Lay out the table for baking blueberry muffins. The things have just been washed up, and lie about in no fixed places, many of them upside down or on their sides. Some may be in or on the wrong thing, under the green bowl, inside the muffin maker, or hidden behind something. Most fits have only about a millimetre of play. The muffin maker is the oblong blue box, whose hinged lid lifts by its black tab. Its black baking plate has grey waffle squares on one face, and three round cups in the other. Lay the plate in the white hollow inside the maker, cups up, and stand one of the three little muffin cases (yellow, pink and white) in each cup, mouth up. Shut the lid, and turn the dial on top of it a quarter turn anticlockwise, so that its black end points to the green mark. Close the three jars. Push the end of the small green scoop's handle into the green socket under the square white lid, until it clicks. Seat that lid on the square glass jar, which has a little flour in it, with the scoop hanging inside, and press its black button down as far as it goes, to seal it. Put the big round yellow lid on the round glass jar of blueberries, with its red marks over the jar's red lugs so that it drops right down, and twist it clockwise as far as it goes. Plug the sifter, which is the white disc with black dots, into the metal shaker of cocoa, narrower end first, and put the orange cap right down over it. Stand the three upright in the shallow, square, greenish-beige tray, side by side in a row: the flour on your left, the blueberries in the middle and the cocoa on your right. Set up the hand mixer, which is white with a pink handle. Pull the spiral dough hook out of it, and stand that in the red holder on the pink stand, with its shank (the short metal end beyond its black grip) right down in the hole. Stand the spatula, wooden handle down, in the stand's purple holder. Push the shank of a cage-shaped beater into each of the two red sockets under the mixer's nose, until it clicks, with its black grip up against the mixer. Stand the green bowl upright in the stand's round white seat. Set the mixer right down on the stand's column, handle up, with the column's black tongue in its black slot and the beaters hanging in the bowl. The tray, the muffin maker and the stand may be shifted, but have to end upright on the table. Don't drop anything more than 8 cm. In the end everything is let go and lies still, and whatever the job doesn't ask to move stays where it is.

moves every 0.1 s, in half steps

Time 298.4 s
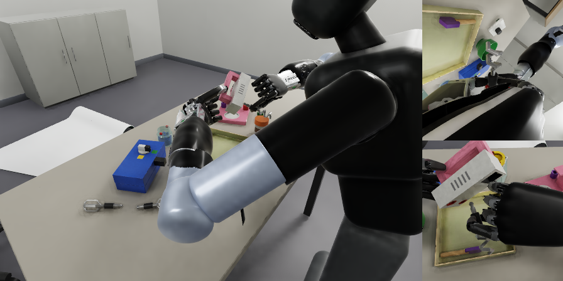C534 R530578416433544440508424435013e611568479 L508567415571480567468576557021e493567316

R507526591440534462490
R507528596439536460490
R507528596439536460490
R507528596439536460490
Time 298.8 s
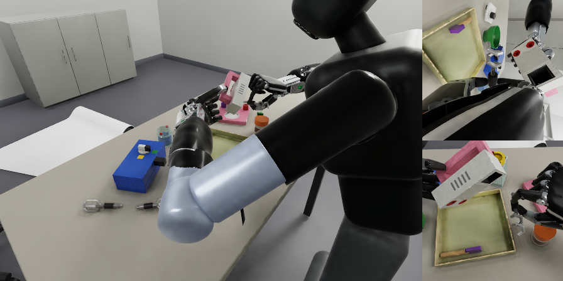C534 R531583435429536439470407479013e624568478 L508567415571480567468576557021e493567316

R509528595439536460490
R509528595439536460490
R509528595439534460490
R510528596439534460490
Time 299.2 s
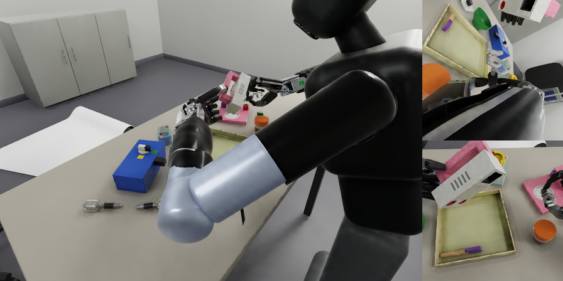C534 R533589455424530443445423533013e631566476 L508567415571480567468576557021e493567316

R511528593441536459490
R511526593439536460490e519502492
R511526593440534462490e513506493
R509528592438534461490
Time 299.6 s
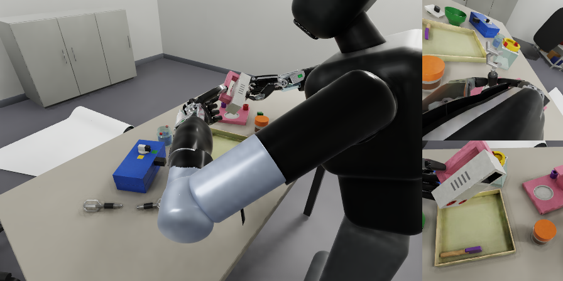C534 R535595475419529450442467575013e634566475 L508567415571480567468576557021e493567316

R506530577449528467490
R506530563460524475490
R503524535478514486490
R501518514492504496490
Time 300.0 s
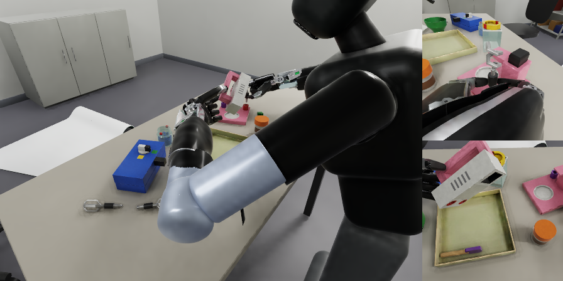C534 R536601485417531454451495587013e633567475 L508567415571480567468576557021e493567316

R498510504
hold
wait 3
R499502498
R500504500501500502490
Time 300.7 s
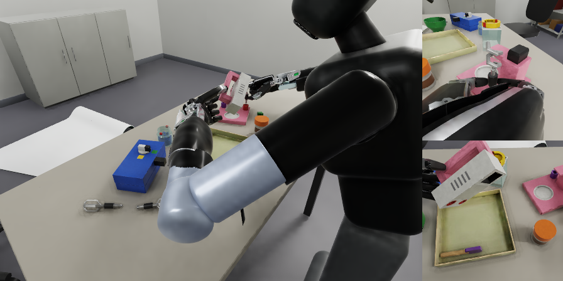C534 R536602486417530454451496587013e633568475 L508567415571480567468576557021e493567316

R500506500
R501508502
R501510502
R501510502
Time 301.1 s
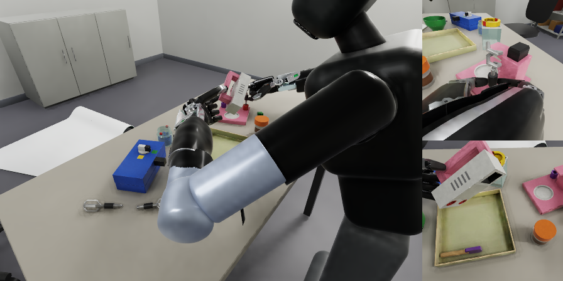C534 R536603486416530454451495587013e632569475 L508567415571480567468576557021e493567316

R502510499
R502510499
R500510500
R501510502
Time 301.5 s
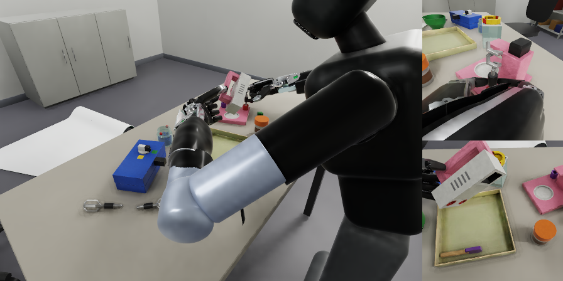C534 R536605486416530454451496587013e632570475 L508567415571480567468576557021e493567316

R500506500
R500506500
R500508500
R501510502
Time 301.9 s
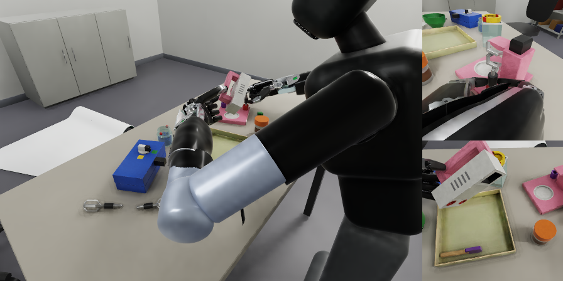C534 R536606486417530454451496587013e632570474 L508567415571480567468576557021e493567316

R501510502
R500510500
R500510500
R500508500
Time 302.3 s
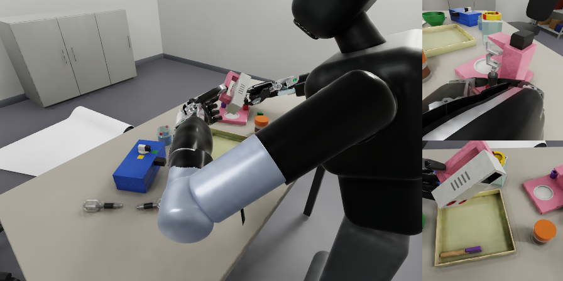C534 R536608486417530454451496587013e631571474 L508567415571480567468576557021e493567316

R501508502
R501508502
R500506500
R500506500
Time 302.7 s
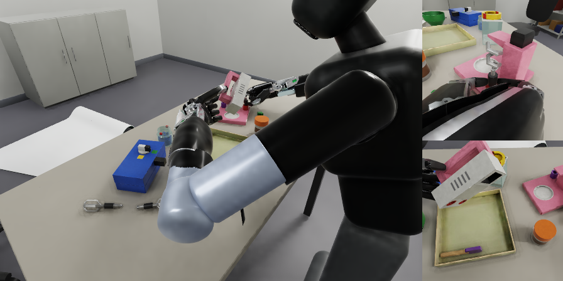C534 R536609486416530454450495587013e631572474 L508567415571480567468576557021e493567316

R500500500
hold
hold
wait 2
R500500500500500500520
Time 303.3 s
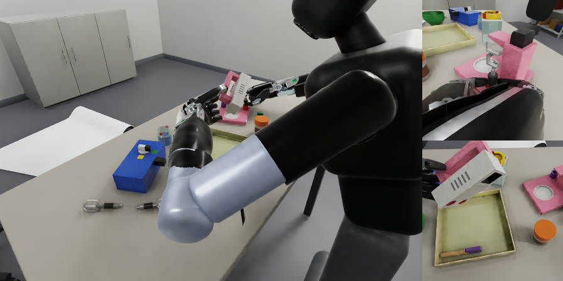C534 R536609486416530454451495587013e631572474 L508567415571480567468576557021e493567316

R500500500500500500520
R500500500500500500512
hold
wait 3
R508498504
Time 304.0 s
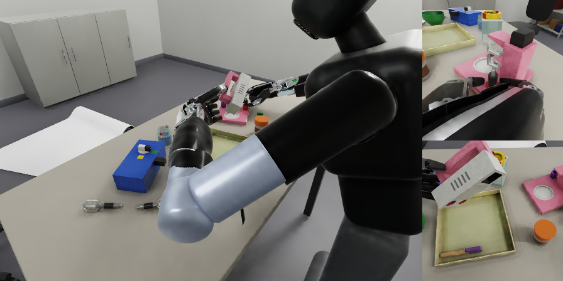C534 R536609486416530454451495587023e632571474 L508567415571480567468576557021e493567316

R516496508
R529488516
R538480522
R535456522
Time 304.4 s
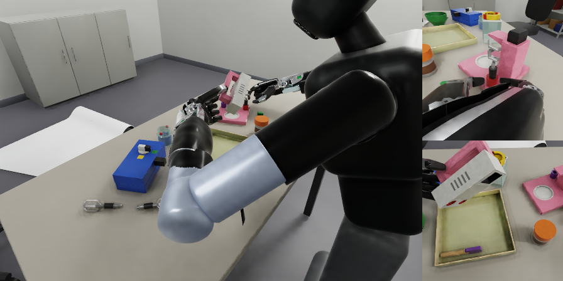C534 R542605489416530454451496587023e636566474 L508567415571480567468576557021e493567316

R529436516
R513414498501496502500
R502406482502494499500
R491430443505488494500
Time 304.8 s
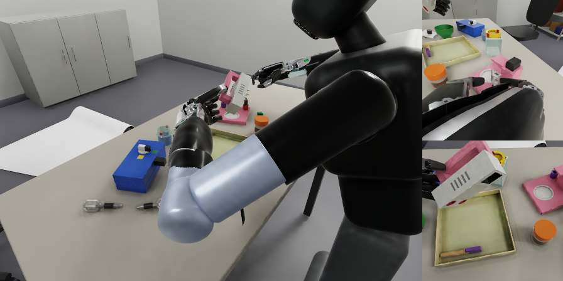C534 R545589487418532452448496586023e640554475 L508567415571480567468576557021e493567316

R483462408509482491500
R478484383509478489500
R476492374509476489500
R475496370507474490500
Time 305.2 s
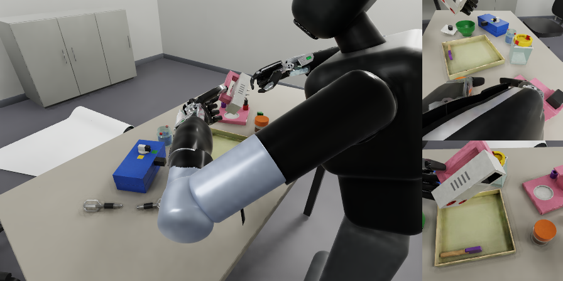C534 R540586463430542443435496576023e637554476 L508567415571480567468576557021e493567316

R474496371507474490500
R474494371510474490500
R474494371510474490500
R475494370507474490500
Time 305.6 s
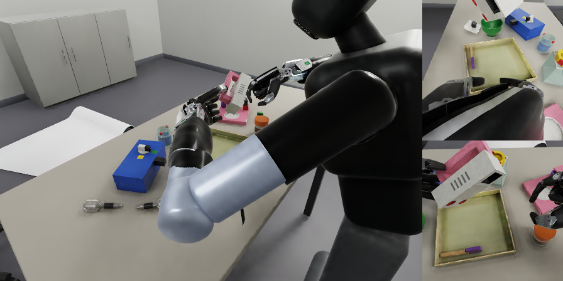C534 R535586437446553435423498563023e626564478 L508567415571480567468576557021e493567316

R474494368507474490500
R476508381507476493500
R480522396505480494500
R486562436504488495500e430488501
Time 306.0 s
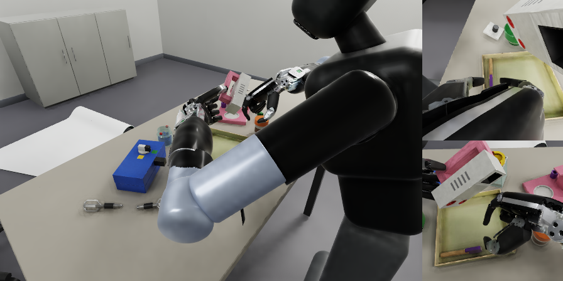C534 R531590414459559431414500551023e606572478 L508567415571480567468576557021e493567316

R492594469503492498500
R494598482
R493586483
R491554484
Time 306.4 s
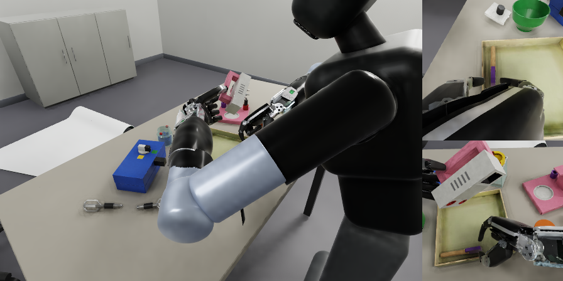C534 R530607410461560430413501549023e602575476 L508567415571480567468576557021e493567316

R492526486e475502496
R494508492e481492501
R496502498
hold
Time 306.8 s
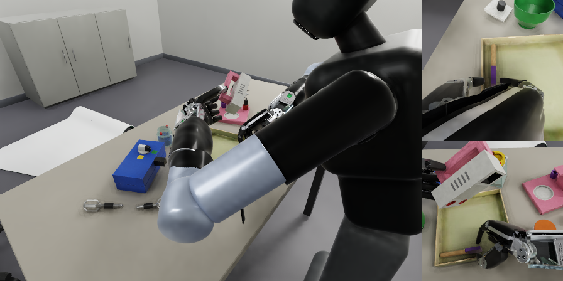C534 R529611409461560430413501549023e599576475 L508567415571480567468576557021e493567316

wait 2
R495502496
R495504494
R493508487
R490514483
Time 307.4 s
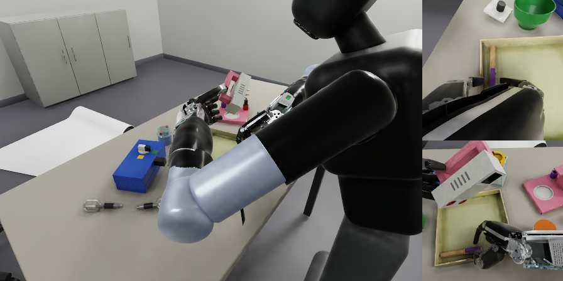C534 R527612407461560430413501549023e597577474 L508567415571480567468576557021e493567316

R492514486e475496496
R496510491e477488499
R498504497503500500474
R500504497502500499474
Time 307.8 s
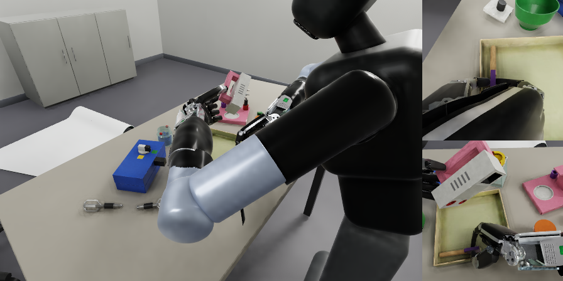C534 R527613405461560430413500549007e594576474 L508567415571480567468576557021e493567316

hold
hold
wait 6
R500492500 L485494496500490500490
R501482502 L471490491500482500490
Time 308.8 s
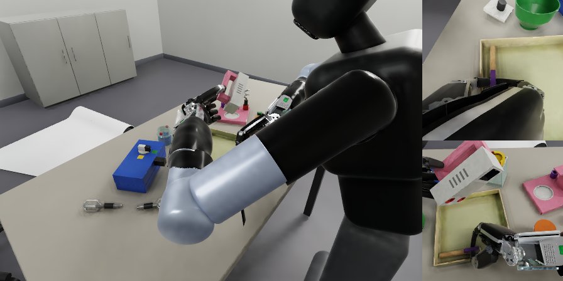C534 R527612405461561431413501549007e593575474 L506566415568480570466576555021e493567314

R498450504501500502497 L450482482500466500490
R496426505502500503497 L431476476500454500490
R492402506503498508497e490440520 L443482479500464500490
R491388509503498510497e488426521 L462488485500476500490
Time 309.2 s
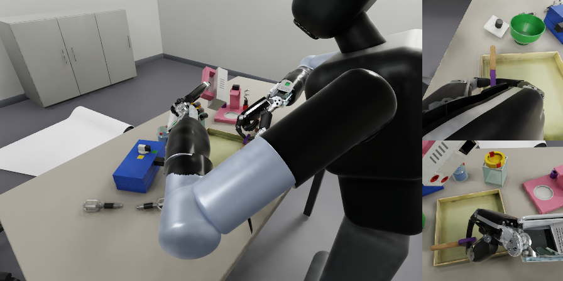C534 R526596406460561431413499549007e593568476 L494562411547480586452576544021e495564308

R491410509505498511497 L483494493500488500490
R495438506503498508497 L496498498
R500470503
R500490500e497482502
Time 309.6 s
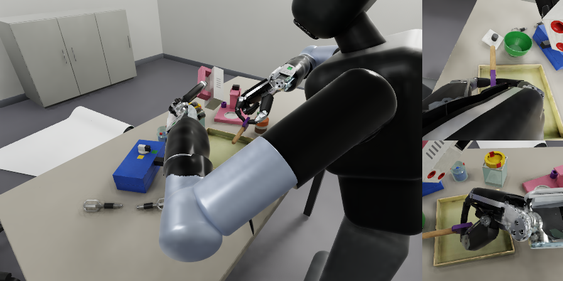C534 R525586407459560432413494548007e592562478 L493562410544480587451576542021e495564307

Re497486502
hold
hold
hold
R500480503
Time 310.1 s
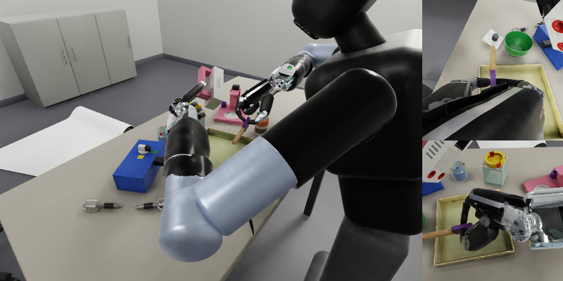C534 R525585407459561432413494548007e592559478 L493562410544480587451576542021e495564307

R500460500
R499430508507496503497
R498410518511492505497e506412508
R491430553527478510497e530380508
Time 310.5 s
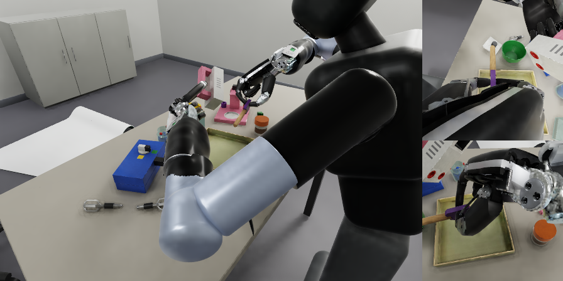C534 R525571410462564433410489542007e593548479 L493562410544480587451576542021e495564307

R489460584545464515497
R485482612555458515497
R483494623559452517497
R483500628562452517497
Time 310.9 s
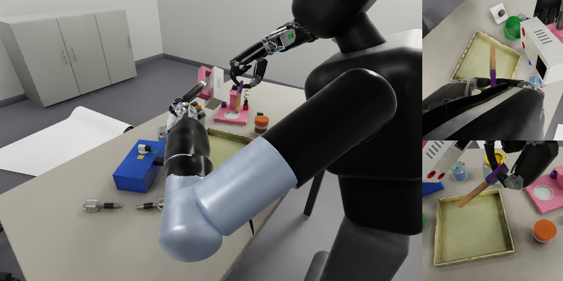C534 R522568429472581449405470505007e602532479 L493562410544480587451576542021e495564307

R485500627562452517497
R484498625559450517497
R484498625559452517497
R485498624559452517497
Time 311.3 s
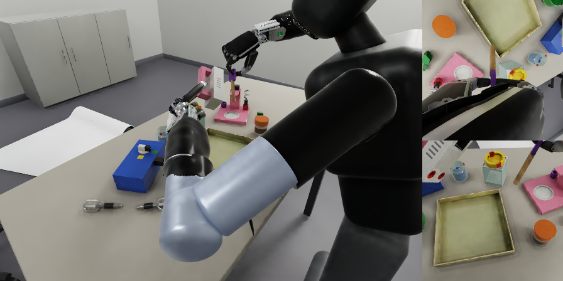C534 R519568459473595484420469448007e604528479 L493562410544480587451576542021e495564307

R484498622559450517497
R484500622559450517497e492514503
R486502618556452516497e489518505
R489528594544462513497
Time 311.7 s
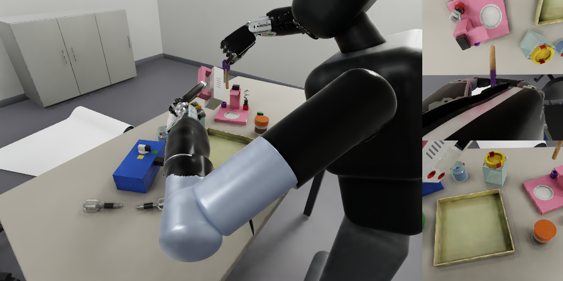C534 R516569484461591513450491414007e603530479 L493562410544480587451576542021e495564307

R491552570534472510497
R495578538518484504497
R501590514504496499497
R501568502
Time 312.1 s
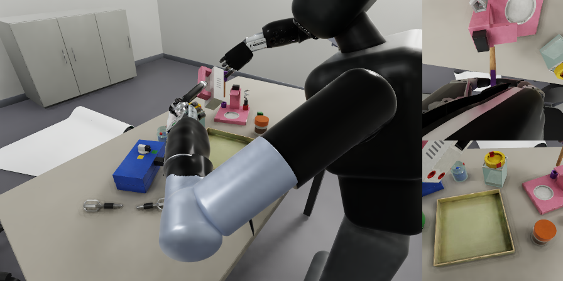C534 R515584491457588519459500409007e600535480 L493562410544480587451576542021e495564307

R500538500
R500514500
R500506500
hold
